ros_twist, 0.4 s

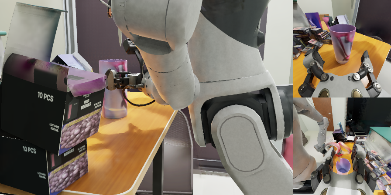R 303 -31 360, 0 100 -1, 100 0 4, 55. L 258 45 143, 77 -64 0, -64 -77 0, 119. Camera -34 892 269, 24 -95 -21, -97 -25 0

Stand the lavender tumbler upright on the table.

right_twist: {linear: {x: 0.000, y: 0.000, z: 0.000}, angular: {x: 0.00, y: 0.00, z: 0.00}}
right_gripper: {position: 0.030}
left_twist: {linear: {x: -0.019, y: 0.014, z: 0.027}, angular: {x: 0.00, y: 0.00, z: 0.00}}
left_gripper: {position: 0.120}
